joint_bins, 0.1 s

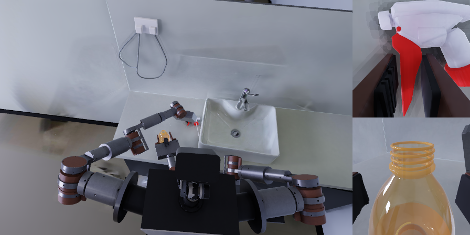R joints -62 114 15 -51 -68 64 98, 428 146 97, 94 34 -9, 34 -94 0, 72. L joints -137 -105 138 -41 -30 59 -38, 595 -13 25, 20 -36 -91, -28 -91 30, 18. Camera -179 47 1272, 54 2 -84, 7 -100 2

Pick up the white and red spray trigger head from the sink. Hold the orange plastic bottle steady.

128 129 129 129 128 128 128 209 128 128 128 128 128 128 128 0
